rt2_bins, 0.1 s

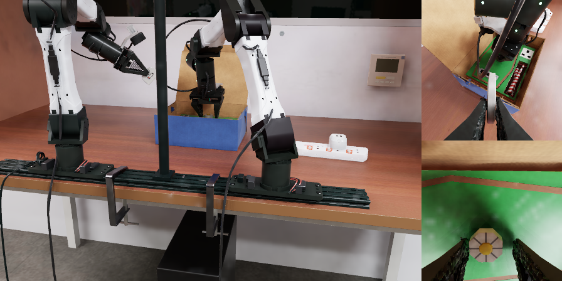R 384 -18 73, 23 -3 -97, -3 -100 3, 44. L 327 177 220, 36 -76 -54, -91 -42 -2, 7. Camera -749 -257 367, 93 19 -31, 20 -98 1

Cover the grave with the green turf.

0 128 126 137 129 127 129 129 131 125 126 132 133 137 255
